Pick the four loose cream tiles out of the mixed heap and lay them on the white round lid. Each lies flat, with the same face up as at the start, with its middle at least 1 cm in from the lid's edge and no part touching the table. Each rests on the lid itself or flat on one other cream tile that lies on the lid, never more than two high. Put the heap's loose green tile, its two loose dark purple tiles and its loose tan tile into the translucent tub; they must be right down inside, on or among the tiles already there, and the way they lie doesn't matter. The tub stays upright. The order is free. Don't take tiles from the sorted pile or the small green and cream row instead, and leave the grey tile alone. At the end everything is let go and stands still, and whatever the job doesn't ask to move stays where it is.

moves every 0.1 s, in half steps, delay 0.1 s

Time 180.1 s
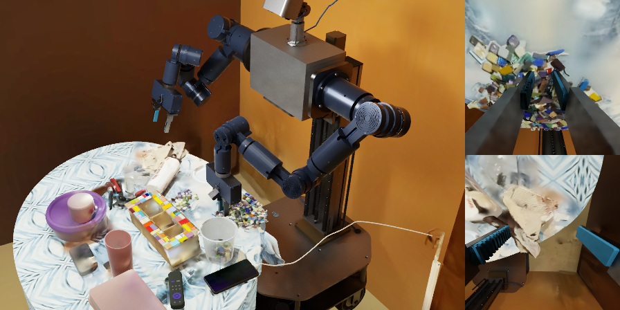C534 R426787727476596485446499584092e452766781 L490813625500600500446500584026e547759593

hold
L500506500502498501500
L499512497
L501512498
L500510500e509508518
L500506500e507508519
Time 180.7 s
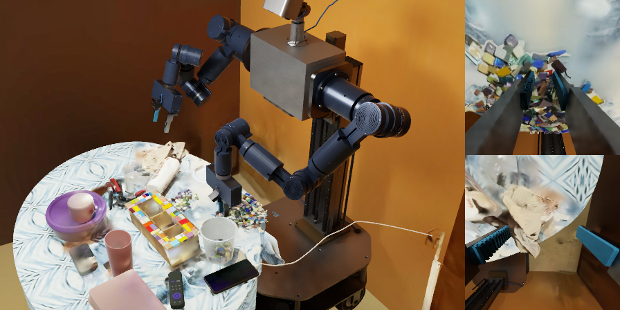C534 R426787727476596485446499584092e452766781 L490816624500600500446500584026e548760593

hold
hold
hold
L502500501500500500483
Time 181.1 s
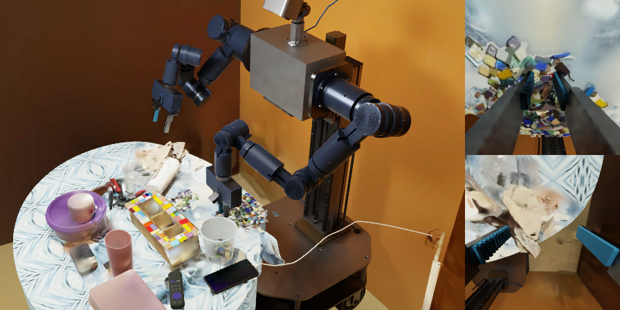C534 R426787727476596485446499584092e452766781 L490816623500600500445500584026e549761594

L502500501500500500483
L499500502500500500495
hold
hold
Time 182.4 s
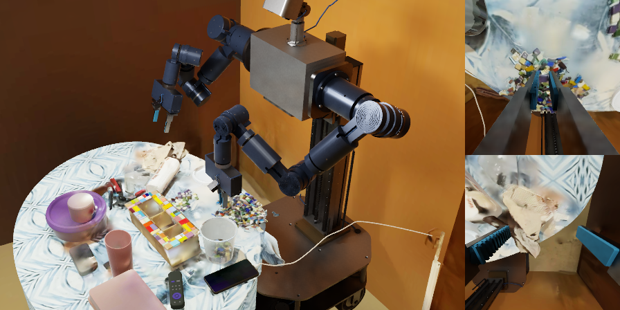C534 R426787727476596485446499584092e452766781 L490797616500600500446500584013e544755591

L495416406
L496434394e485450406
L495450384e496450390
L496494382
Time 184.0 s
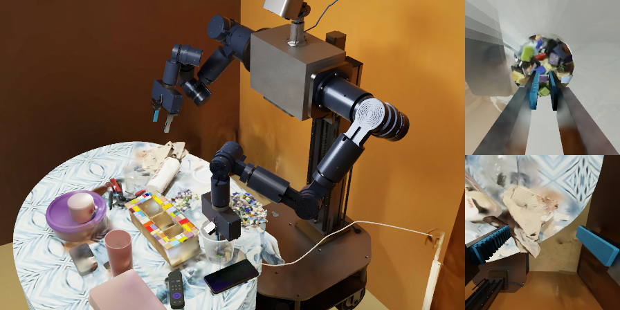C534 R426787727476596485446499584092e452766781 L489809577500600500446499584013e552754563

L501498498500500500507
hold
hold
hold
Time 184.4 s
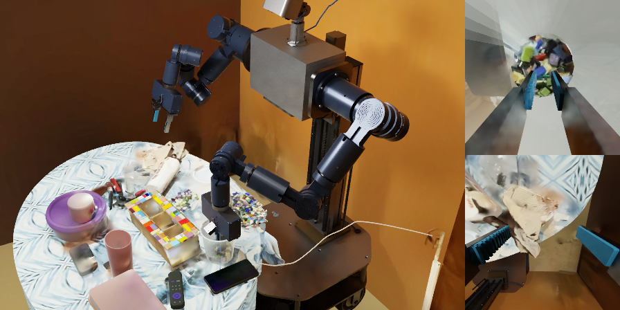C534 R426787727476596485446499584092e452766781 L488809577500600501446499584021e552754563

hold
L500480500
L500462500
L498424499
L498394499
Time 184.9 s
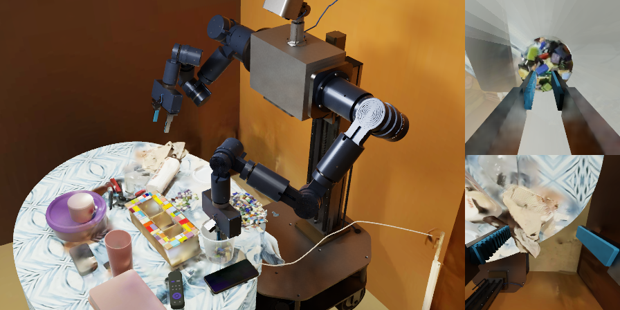C534 R426787727476596485446499584092e452766781 L489803576500600500446500584021e550752563

L501388517500514500500
L506394535500528500500
L514434562500558500500
L520472583500582500500e483474496
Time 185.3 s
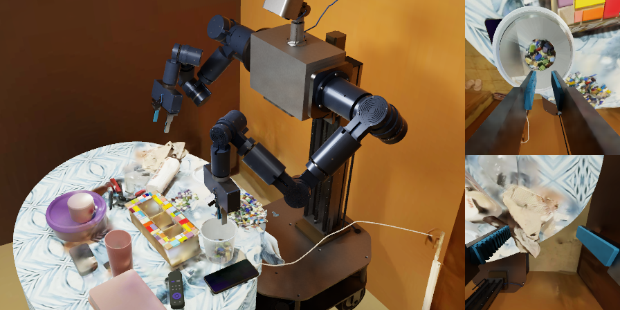C534 R426787727476596485446499584092e452766781 L490782582500600500460500592021e543743563

L522502589500588500500e489486498
L524516588500590500500
L525532586500588500500
L523538585500588500500
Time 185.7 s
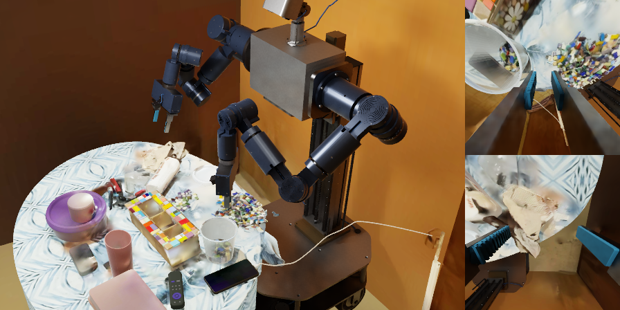C534 R426787727476596485446499584092e452766781 L495782599500600499526501597021e541741565

L522542582500588500500
L522544579500588500500e503536550
L524546580500586500500e515568586
L524546583501586498500
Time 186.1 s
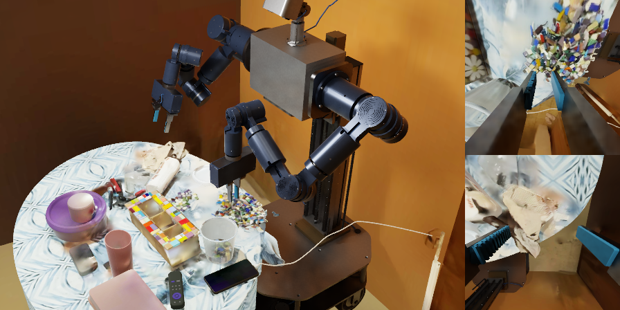C534 R426787727476596485446499584092e452766781 L499791617500600499581501558021e541746574

L524548583501586498500
L522550582503584499500
L521560567503546499500
L518566553501508498500
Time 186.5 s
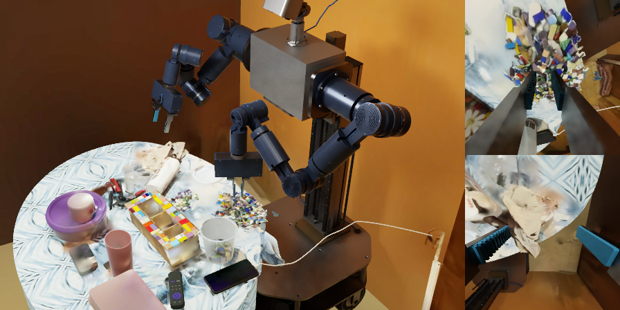C534 R426787727476596485446499584092e452766781 L503802633500600499600500501021e548761597

L512552529
L504536512
L500518500
L500504500
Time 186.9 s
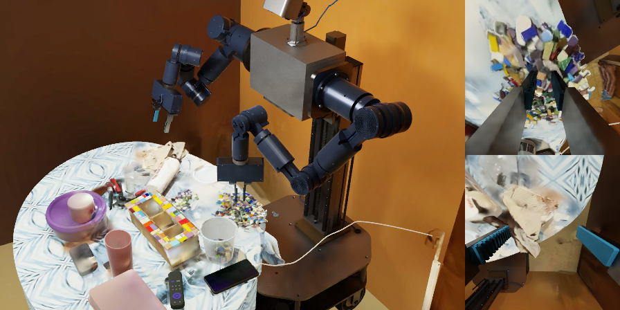C534 R426787727476596485446499584092e452766781 L505811639500600500600500499020e555766606

hold
hold
L497508501500500500509
L493514500499500502509
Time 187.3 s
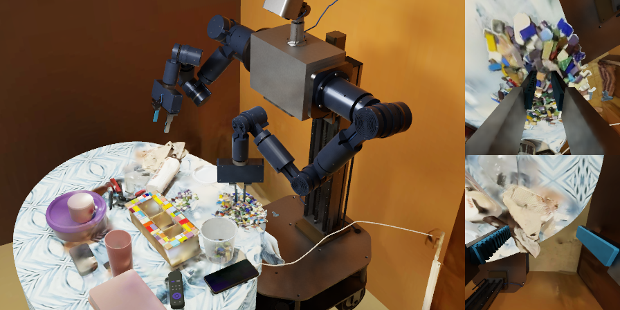C534 R426787727476596485446499584092e452766781 L505812639500600500600500499024e555766606

L493516500
L494518501
L497514501
L500508500e512506515
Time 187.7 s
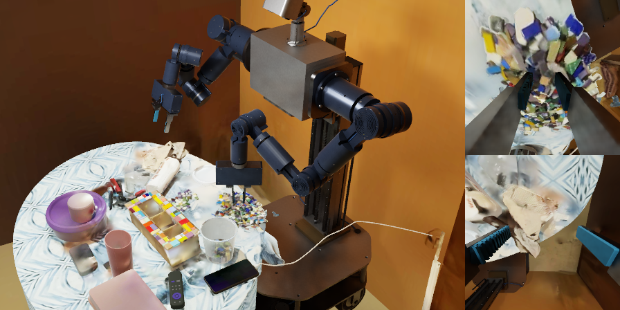C534 R426787727476596485446499584092e452766781 L503815639499600499600501499029e556767606

L500504500e511506517
hold
hold
hold
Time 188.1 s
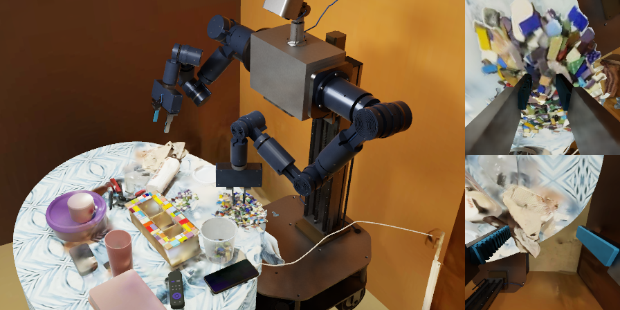C534 R426787727476596485446499584092e452766781 L503816638499600499600501499029e557768608

L500500500500500500471
L500500500500500500471
L503500499500500500488
L500500500500500500489
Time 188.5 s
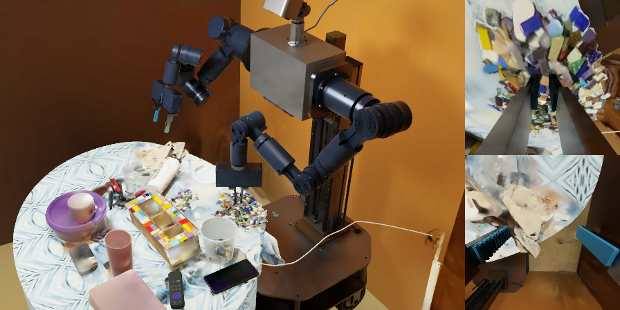C534 R426787727476596485446499584092e452766781 L503816638499600499600501500012e557768608

L500502500501500498489
hold
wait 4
L500482500
L501466498
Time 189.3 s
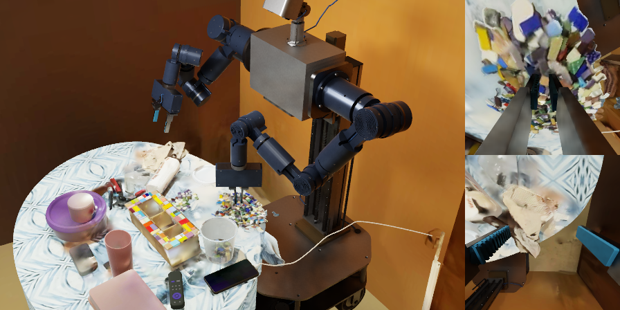C534 R426787727476596485446499584092e452766781 L504816638500600499600500500012e557767608

L494436479
L489414462
L481414430
L475424404
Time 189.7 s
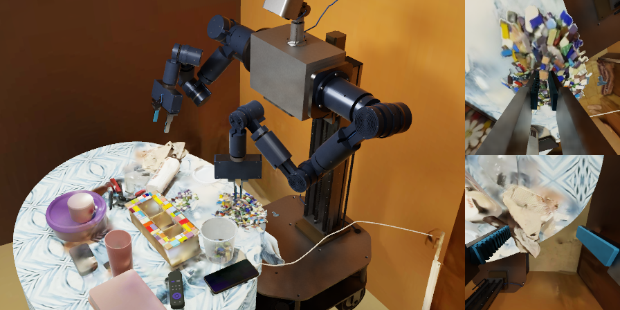C534 R426787727476596485446499584092e452766781 L502802632500600499600500499012e552763606

L471432392e455462415
L470434389e458456400
L469438384
L470440386
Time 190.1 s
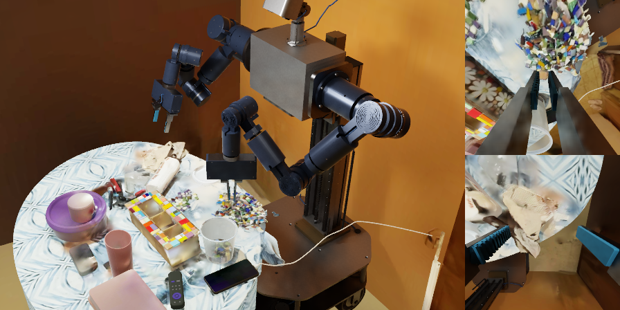C534 R426787727476596485446499584092e452766781 L496787610500600500600500499012e544755591

L469456381e484448394
L467472375e495446381
L467500375
L467524382
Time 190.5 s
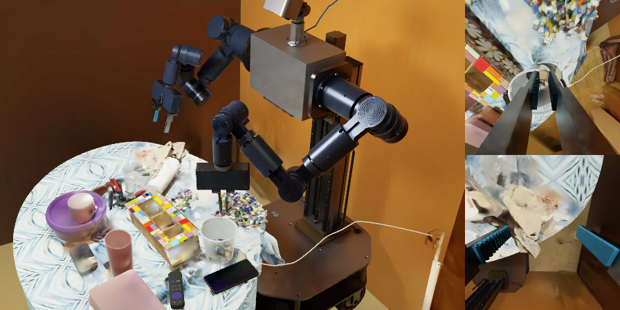C534 R426787727476596485446499584092e452766781 L490780585500600500600500499012e542746572

L480572422
L490608460e540530464
L499610487e538536479
L502592494
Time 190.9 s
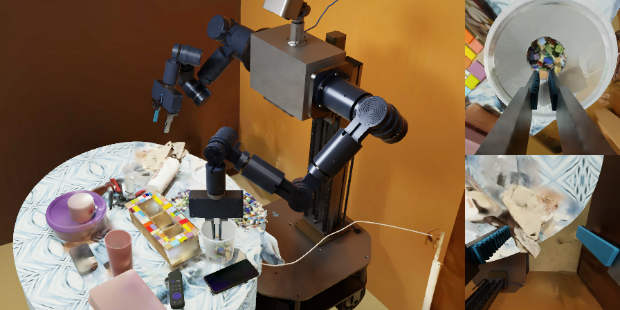C534 R426787727476596485446499584092e452766781 L486796571500600499600500499012e547747562

L503564499
L503542499
L500520500
L500506500
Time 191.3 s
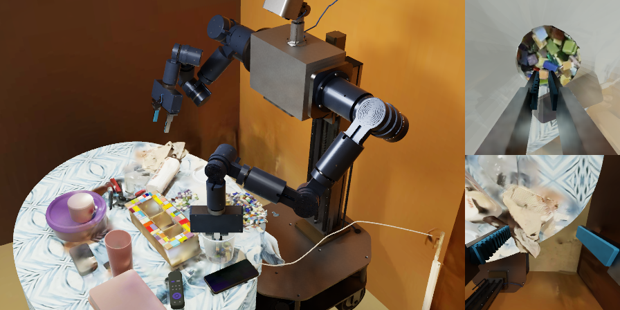C534 R426787727476596485446499584092e452766781 L486808571500600500600500499012e550751562

hold
hold
L500498500499502502514
L500498500499502502507
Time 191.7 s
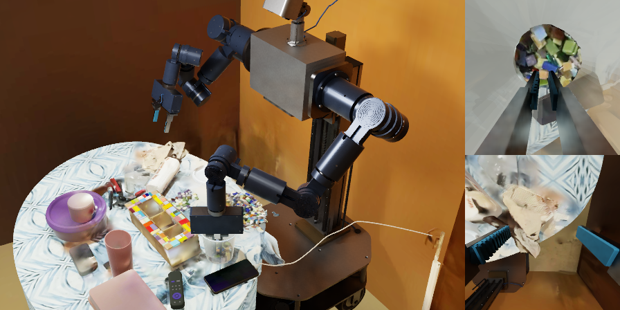C534 R426787727476596485446499584092e452766781 L486809571500600500600500499015e551752562

hold
hold
hold
hold
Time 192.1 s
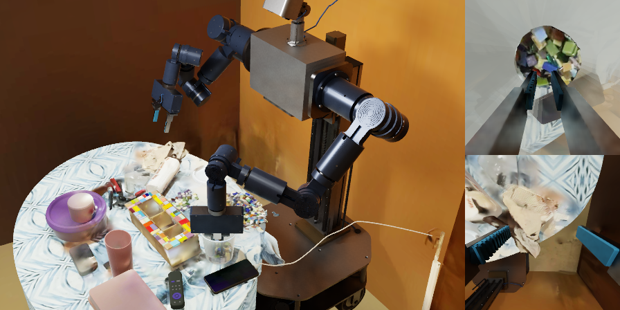C534 R426787727476596485446499584092e452766781 L486809571499600500600501499020e551751561

L500480500
L500462500
L500428500
L500400500
L508388517
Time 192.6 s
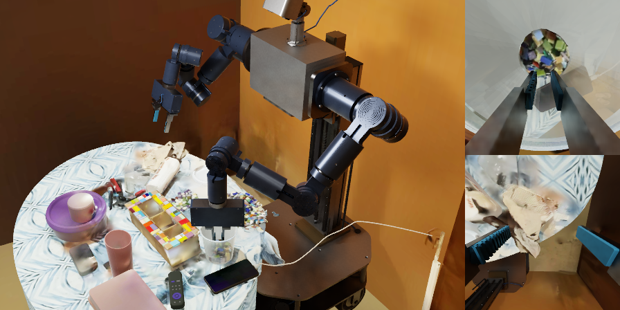C534 R426787727476596485446499584092e452766781 L487798570500600499600500499019e548748561

L517388535500502500500
L538432569500506500500
L554472596500508500500e497512515
L561514603501510498500e511526512
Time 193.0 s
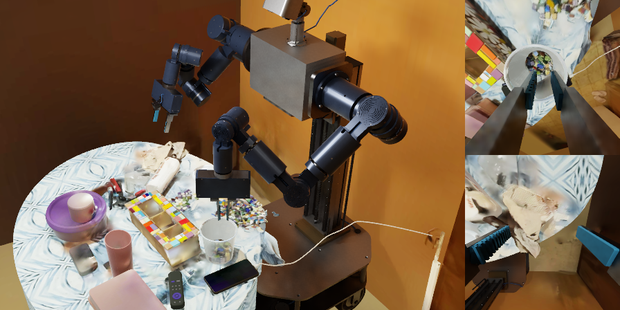C534 R426787727476596485446499584092e452766781 L492780582499600499600501497019e544745564

L560538597500512500500
L554566589500510500500
L548582580500510500500
L546590571500508500500e540554519
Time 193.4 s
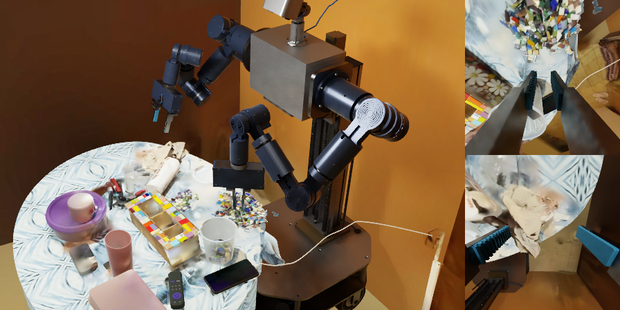C534 R426787727476596485446499584092e452766781 L504789601500600499599500489019e548753570

L542592566500508500500e543552522
L531586547
L522578532
L511554517
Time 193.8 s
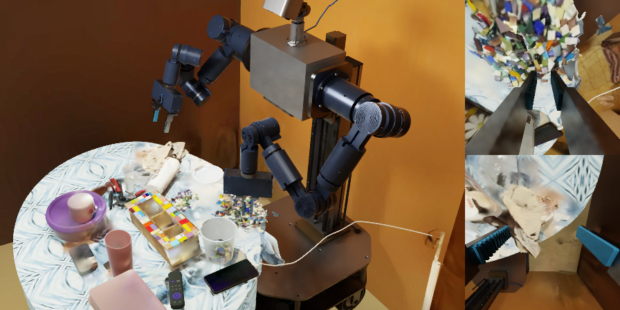C534 R426787727476596485446499584092e452766781 L511808613499600499599501485019e556764575

L506536506
L501516503e516516520
L502504501e509512518
hold
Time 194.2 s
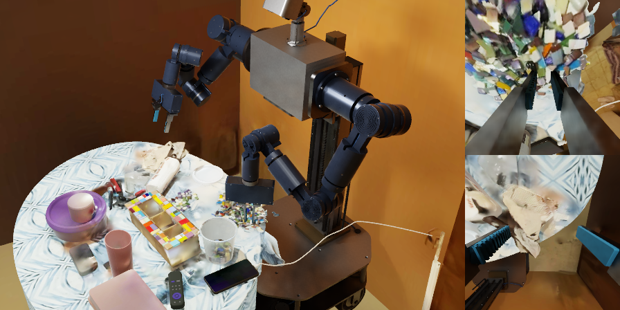C534 R426787727476596485446499584092e452766781 L512814614499600499599500485019e561769580

hold
hold
L499506502500500500506
L496510502501500498506
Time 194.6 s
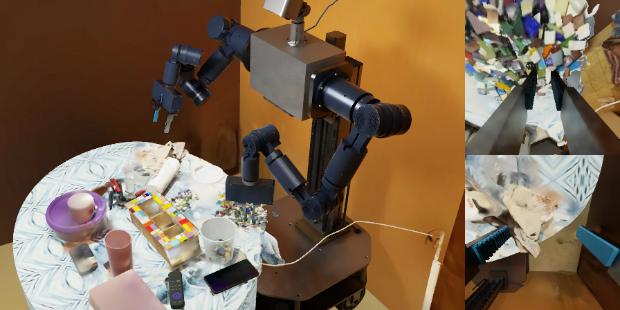C534 R426787727476596485446499584092e452766781 L512815614500600499599500485021e562770581

L496508502e511512527
L497506501e516516534
L503504502500500500481
L502502501500500500481
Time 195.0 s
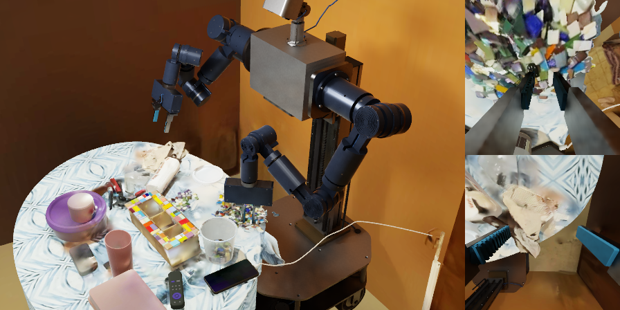C534 R426787727476596485446499584092e452766781 L512816615500600499599500485018e563771585

hold
Le506506513
Le506506513
hold
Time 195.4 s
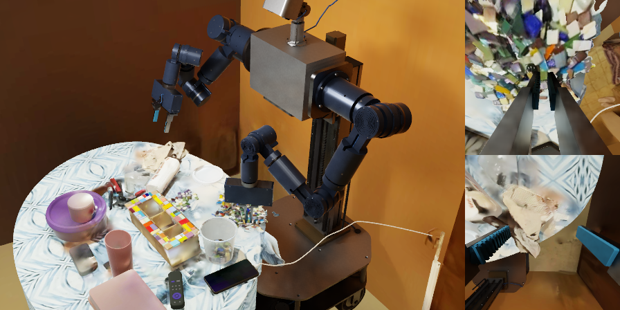C534 R426787727476596485446499584092e452766781 L512816615500600499599500485010e564772586

hold
hold
L500484500
L498468499
L492436487
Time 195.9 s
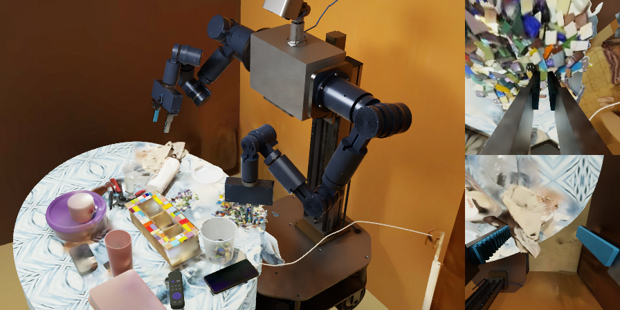C534 R426787727476596485446499584092e452766781 L512814614500600499599499485010e563771587

L487410477e456470509
L469400456e443456491
L458400436
L452408420
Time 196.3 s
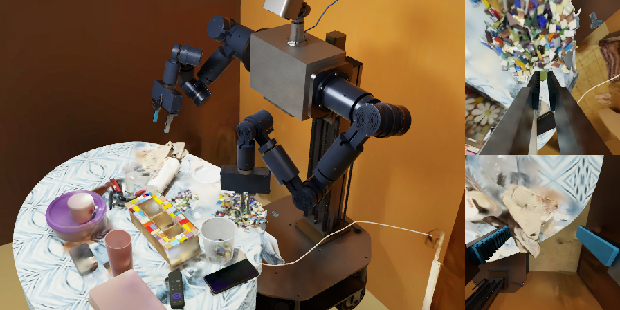C534 R426787727476596485446499584092e452766781 L508796607501600499599499485010e554764585

L449416418e449424425
L446438404e465424405
L443456390
L445496391
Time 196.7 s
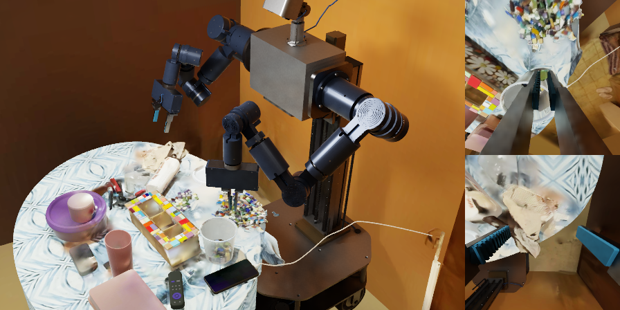C534 R426787727476596485446499584092e452766781 L497781589500600499599500484010e544750572

L447528395e515458416
L469574431e529494438
L486606467
L498608492
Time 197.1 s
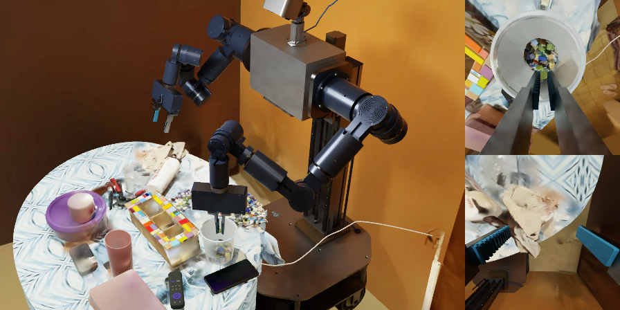C534 R426787727476596485446499584092e452766781 L488791571500600499599500485010e547744559

L501590498
L500562500
L500538500
L500518500
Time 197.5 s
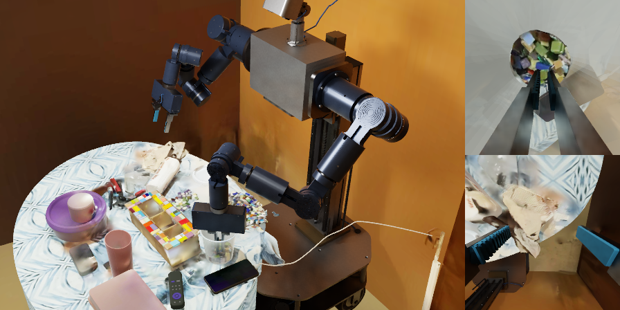C534 R426787727476596485446499584092e452766781 L488807571500600500599500485010e551751559

L502506501
hold
hold
hold
L498498499499500502514
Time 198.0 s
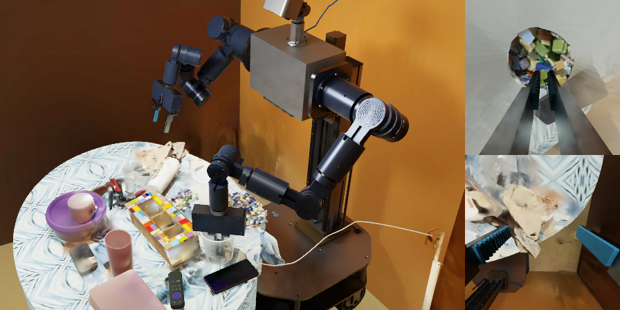C534 R426787727476596485446499584092e452766781 L488809571500600500599500485010e552751559

L501498498500500500507
hold
hold
hold
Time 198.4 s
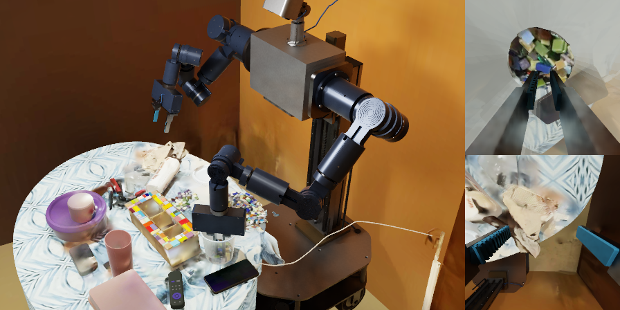C534 R426787727476596485446499584092e452766781 L488809571500600499599500485017e552751559

hold
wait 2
L500482500
L500466500
L498430499
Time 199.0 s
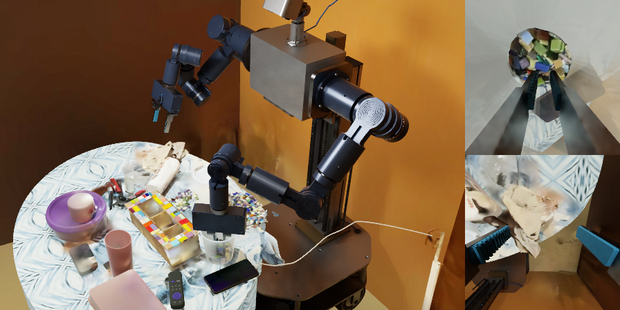C534 R426787727476596485446499584092e452766781 L488807571500600499599500485017e551750559

L498402499
L504390515501492503505
L513390530501486503505
L533430565500478500500
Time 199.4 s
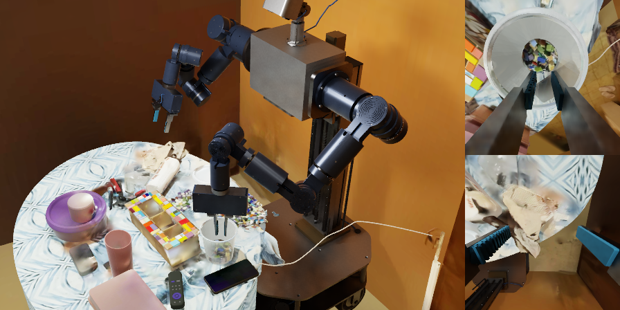C534 R426787727476596485446499584092e452766781 L489787572500600499599500490021e547745559

L548468594500470500500e489512531
L554510603500470500500e506530528
L553536597500472500500
L551564586501470498500
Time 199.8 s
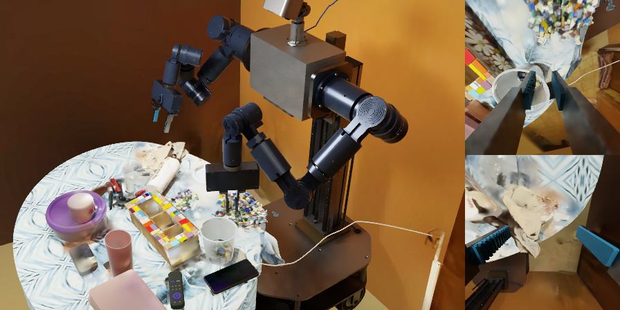C534 R426787727476596485446499584092e452766781 L499782591499600499599501512022e546748566

L546582576501468498500
L541592565500468500500e547560526
L540596560500470500500e551556524
L530586542500484500500
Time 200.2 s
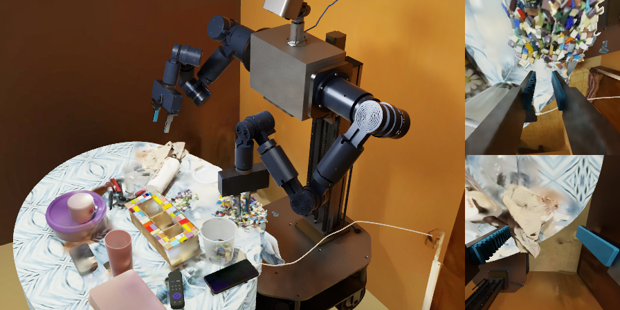C534 R426787727476596485446499584092e452766781 L508799607499600499593501536022e553761575

L520574528
L509552511
L502534504e526524527
L500516500e516518527
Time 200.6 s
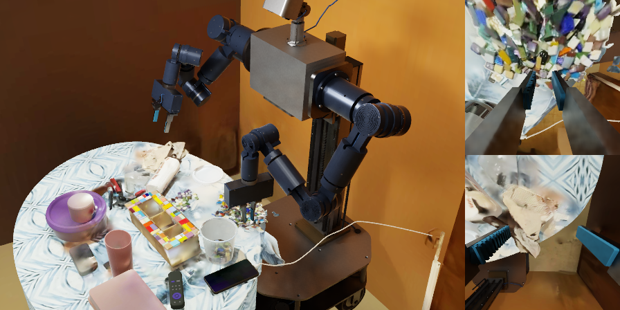C534 R426787727476596485446499584092e452766781 L511813612499600499592501540022e560768577

L502506504
hold
hold
L501506498
L500510500
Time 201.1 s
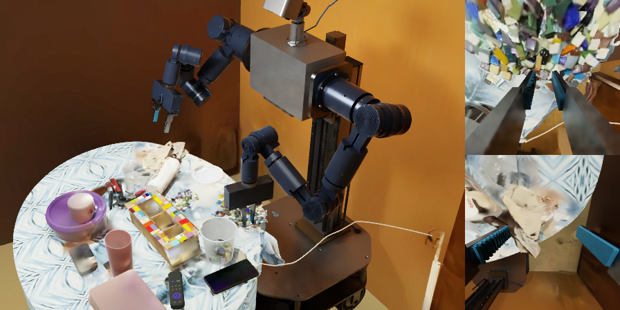C534 R426787727476596485446499584092e452766781 L511814612499600499592501540022e562770580

L500510500
L500508500e513514530
L500504500501500498485e513516538
L502502504501500498485
